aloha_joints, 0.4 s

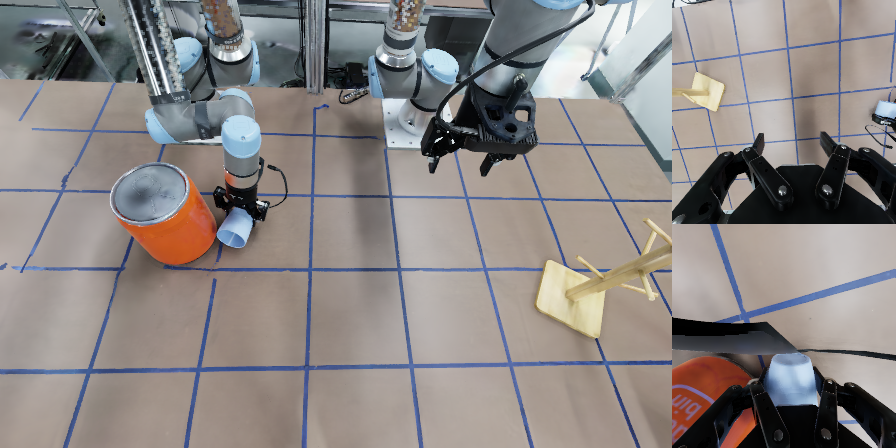R joints 103 -77 130 -147 -102 -154, 415 -193 24, 10 -18 -98, 24 96 -15, 68. L joints -89 -89 -88 -89 92 6, 508 262 369, 7 4 -100, -7 -100 -4, 87. Camera 860 17 805, -49 6 -87, 2 100 6
[-1.554, -1.554, -1.528, -1.549, 1.606, 0.106, 0.99, 1.799, -1.348, 2.269, -2.560, -1.773, -2.684, 0.78]

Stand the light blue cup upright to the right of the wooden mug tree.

[-1.554, -1.554, -1.528, -1.549, 1.606, 0.106, 1.00, 1.832, -1.339, 2.272, -2.610, -1.762, -2.871, 0.32]
